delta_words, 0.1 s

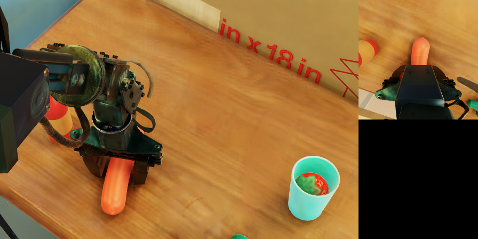R -67 579 340, 0 100 -1, 98 0 -19, 38. Camera 595, 0 82 57, 100 0 0

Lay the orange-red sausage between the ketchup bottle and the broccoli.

R right 5 up 26 away 4 tipaway 0 close 1
